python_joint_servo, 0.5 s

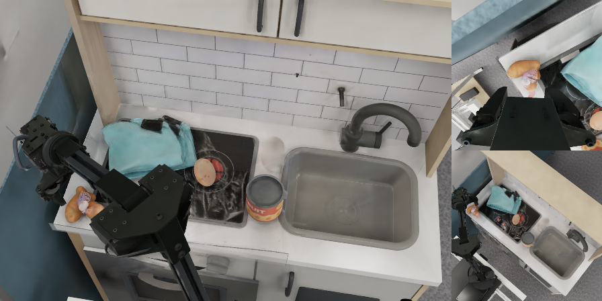R joints 52 15 7 -3 68 -7, 219 265 163, 5 -5 -100, 86 -51 7, 48. Camera -196 -37 951, 54 7 -84, 12 -99 0
arm.servo_j([0.909, 0.270, 0.115, -0.059, 1.196, -0.115])
arm.gripper.move(0.048)

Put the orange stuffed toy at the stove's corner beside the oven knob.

finish()
